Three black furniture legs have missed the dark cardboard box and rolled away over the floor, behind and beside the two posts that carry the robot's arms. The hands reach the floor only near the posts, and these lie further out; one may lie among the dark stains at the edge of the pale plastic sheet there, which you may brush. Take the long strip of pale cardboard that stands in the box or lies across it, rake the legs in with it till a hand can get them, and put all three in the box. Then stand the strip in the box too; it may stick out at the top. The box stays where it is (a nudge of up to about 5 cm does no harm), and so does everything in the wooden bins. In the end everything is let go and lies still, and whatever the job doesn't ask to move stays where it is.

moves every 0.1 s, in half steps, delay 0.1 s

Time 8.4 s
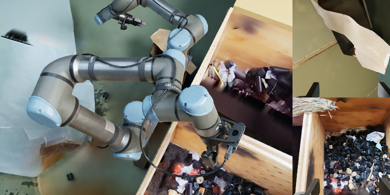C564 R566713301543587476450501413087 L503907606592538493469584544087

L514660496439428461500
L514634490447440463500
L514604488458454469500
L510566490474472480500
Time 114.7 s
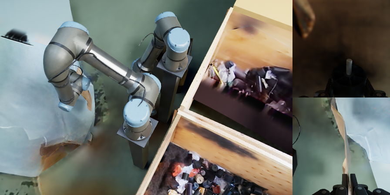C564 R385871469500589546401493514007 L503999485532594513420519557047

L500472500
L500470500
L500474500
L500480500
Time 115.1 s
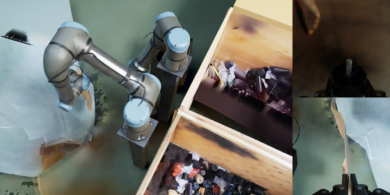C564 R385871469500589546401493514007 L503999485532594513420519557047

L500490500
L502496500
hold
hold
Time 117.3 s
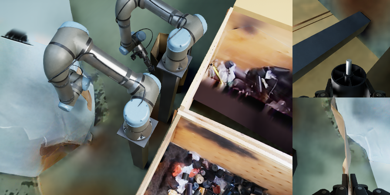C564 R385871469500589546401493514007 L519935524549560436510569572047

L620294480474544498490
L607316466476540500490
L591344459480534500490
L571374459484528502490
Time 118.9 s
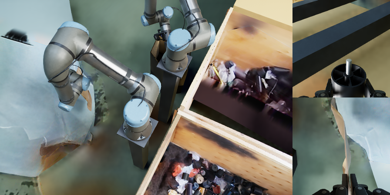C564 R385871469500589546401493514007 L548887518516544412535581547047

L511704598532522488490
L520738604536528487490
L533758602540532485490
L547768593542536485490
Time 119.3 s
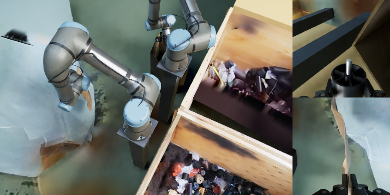C564 R385871469500589546401493514007 L550924536508561421548567556047

L555764577542538483490
L561752557540538483490
L563728539538538485490
L562698521534536486490
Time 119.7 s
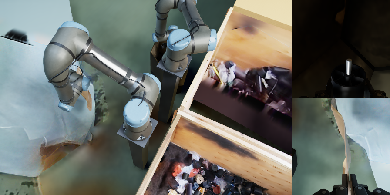C564 R385871469500589546401493514007 L560971550498579439568546558047

L554658507528530488490
L542616497520524490490
L526572494512514494490
L512534494506508498490
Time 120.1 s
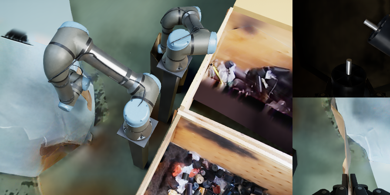C564 R385871469500589546401493514007 L569998552495589454580531551047

L502510496
L500502496
L500502496
hold
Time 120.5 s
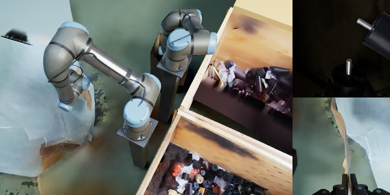C564 R385871469500589546401493514007 L570999552494589456582530550047

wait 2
L500504498
L500506498
L500510498
L500514498
L500518498
L500520498
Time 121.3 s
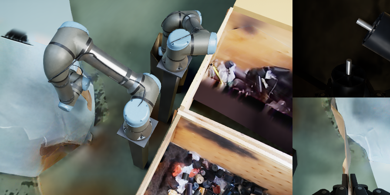C564 R385871469500589546401493514007 L570999552494590456582530550047

L500516498
L500514498
L500514498
L500510498
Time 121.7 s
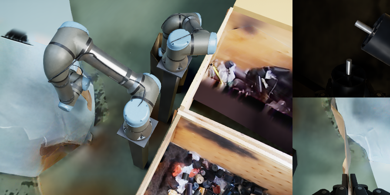C564 R385871469500589546401493514007 L570999552494590456582530550047

L500506498
L500504498500498500490
L500504498500498500518
L500502498500498500518
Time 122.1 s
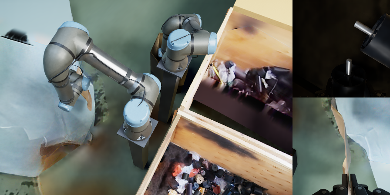C564 R385871469500589546401493514007 L570999552494590456581530550047

L498500500498500500518
L498500500500500500510
hold
hold
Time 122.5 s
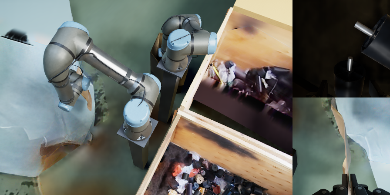C564 R385871469500589546401493514007 L570999551494589456581530550065

hold
hold
hold
hold
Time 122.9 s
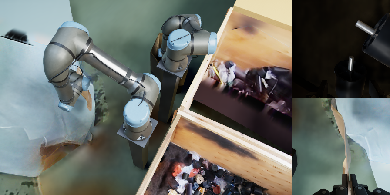C564 R385871469500589546401493514007 L570999551494589456581530550065

hold
L502492504
L502486508
L502478512
L502478512
L504478512
L504480510
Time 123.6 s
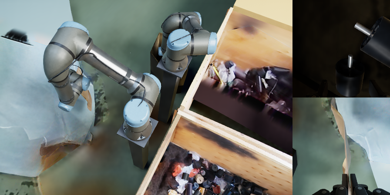C564 R385871469500589546401493514007 L570999553494589456581530550065

L502486506
L502494502
hold
hold
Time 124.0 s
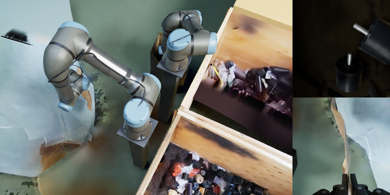C564 R385871469500589546401493514007 L570999554494590456581530550065

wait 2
L498496498498496500500
L490484500500490504500
L480464502502478508500
L470444508504468512500
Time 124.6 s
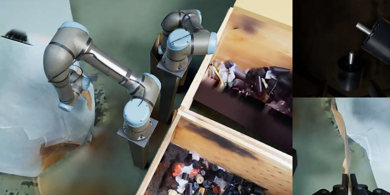C564 R385871469500589546401493514007 L569999554495589455579531553065

L460424505504456516500
L454408501504448518500
L450390493504440522500
L448378487504436524500
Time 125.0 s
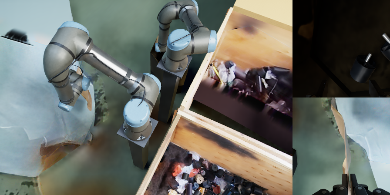C564 R385871469500589546401493514007 L562986554498590456558537573065

L446364477504432526500
L446356467504430526500
L451350457502428524500
L459348451502430524500
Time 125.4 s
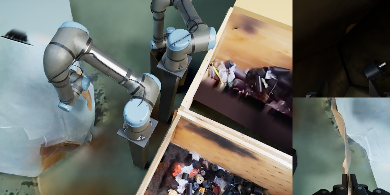C564 R385871469500589546401493514007 L553961549502591458516541590065

L465350445502432524500
L471356442500436522500
L477368442500440520500
L485384446500448516500
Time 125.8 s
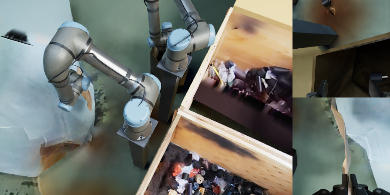C564 R385871469500589546401493514007 L547935539506591460472540587065

L493404454500458514500
L494428466500468510500
L496454480500480506500
L498480492500492502500
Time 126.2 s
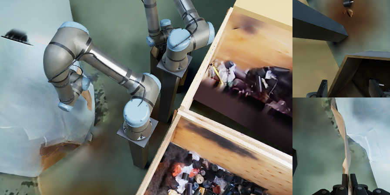C564 R385871469500589546401493514007 L546918530509592461447537576065

L500494498
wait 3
L496502502
L486510506500496500500
L468524510502490500500
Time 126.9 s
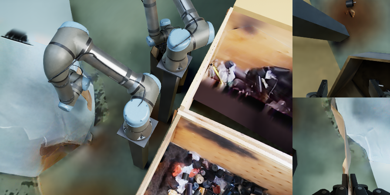C564 R385871469500589546401493514007 L545917530510592462446537575065

L452538509502484500500
L436552511502480498500
L420562511502478498500
L406574505504474498500
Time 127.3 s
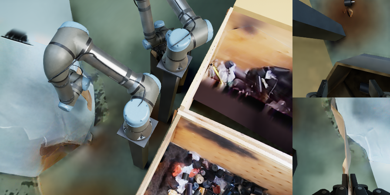C564 R385871469500589546401493514007 L536924532513592464439536570065

L394584494506470498500
L382594484506466498500
L374602472506462498500
L371608456506460500500
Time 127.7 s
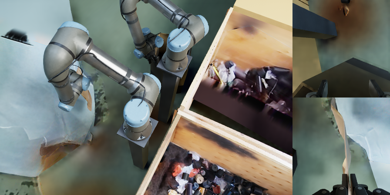C564 R385871469500589546401493514007 L516939532521593471427535558065

L371614438506458500500
L373618420506458500500
L381622402508456500500
L396624386508454502500
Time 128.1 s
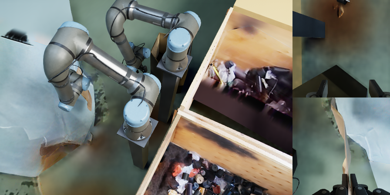C564 R385871469500589546401493514007 L492959520527594481414532538065

L410626375508452502500
L426624365506452504500
L444622357506452504500
L464618355506454504500
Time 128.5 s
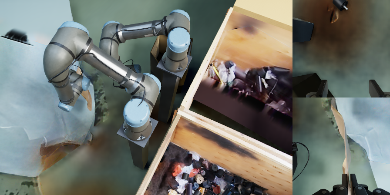C564 R385871469500589546401493514007 L475982498529596494405529513065

L482614358506454504500
L500610364504454504500
L518602372504456506500
L528596384502458506500
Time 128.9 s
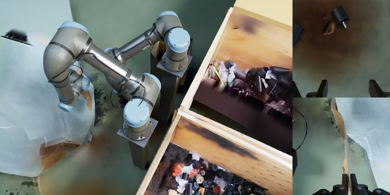C564 R385871469500589546401493514007 L471999472526596505405526485065

L540588397502460506500
L545582409502460506500
L551572423502464506500
L549564437502468504500
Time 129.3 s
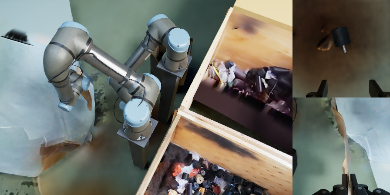C564 R385871469500589546401493514007 L478999453520597512410523462065

L547556451500472504500
L545548461500474504500
L540538471500478504500
L532530478500482502500
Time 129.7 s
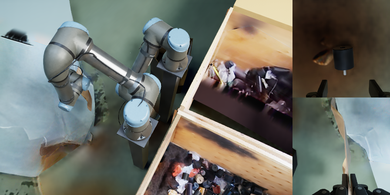C564 R385871469500589546401493514007 L486999443514598515418520447065

L524522486500488502500
L516514496500492500500
L508506500
L504502502
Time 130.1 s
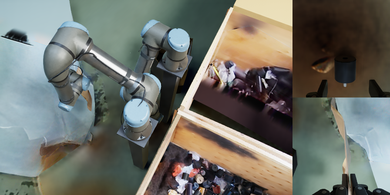C564 R385871469500589546401493514007 L489999441512598516422519441065

L504500504
L504500504
L502500502
hold
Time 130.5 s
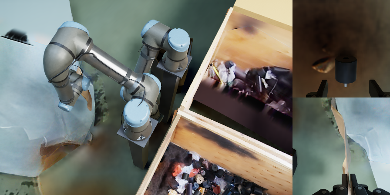C564 R385871469500589546401493514007 L490999441513598516422520440065

hold
L502510502
L502518504
L504526504500500500506
L504528504500500500506
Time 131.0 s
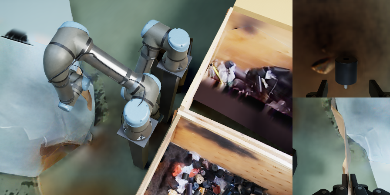C564 R385871469500589546401493514007 L490999441513598516422520440065

L504532504500502500506
L504528502
L504528502
L504528504
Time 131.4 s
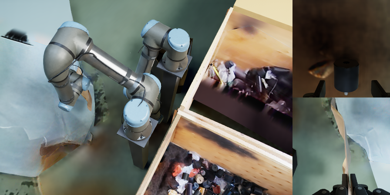C564 R385871469500589546401493514007 L491999442513598516422520441071

L504532504
L504530506
L504524504
L504522504
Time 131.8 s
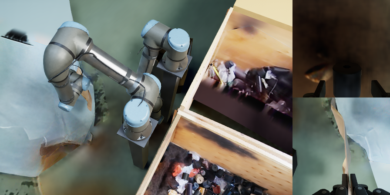C564 R385871469500589546401493514007 L491999443513598516422520441071

L504520504
L504522504
L504516502
L502514500
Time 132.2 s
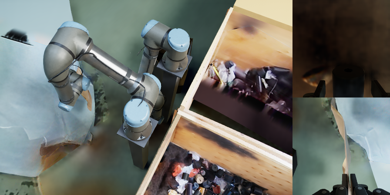C564 R385871469500589546401493514007 L492999444513598516422520441071

L502506500500502500494
L500504500500502500494
L500500500500502500495
L496500496
